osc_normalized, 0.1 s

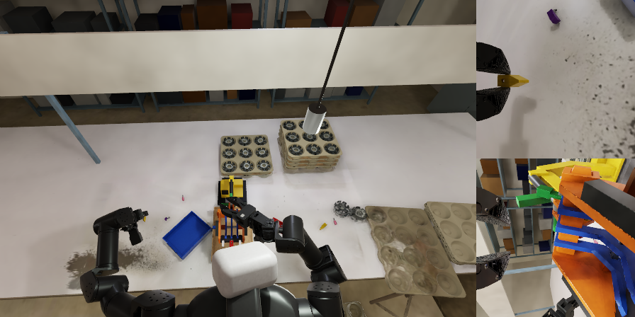R 459 54 339, 67 68 -30, -69 72 9, 37. L 555 522 58, 50 4 -87, -30 95 -13, 17. Camera -57 16 1258, 64 -3 -77, -5 -100 0

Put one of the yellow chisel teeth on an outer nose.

[0.000, 0.000, 0.000, 0.000, 0.000, 0.000, 0.20, -0.025, -0.090, 0.078, -0.096, -0.038, 0.003, 1.00]
